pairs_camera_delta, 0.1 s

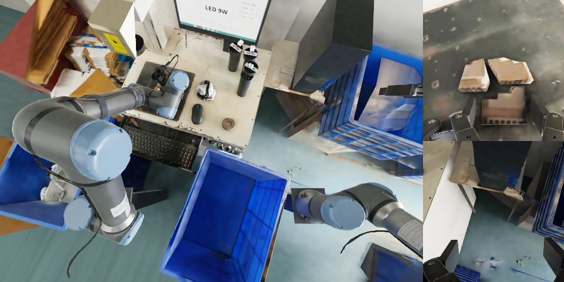R 545 -145 497, 2 -25 97, 100 2 -1, 87. L -259 -288 942, -44 -16 88, 64 -74 19, 62. Camera 868, 0 -24 -97

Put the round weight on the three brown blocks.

R: grip=+1 | L: position x=+0 y=+1 z=+0 rotation rx=-0.2 ry=-0.1 rz=+0.0
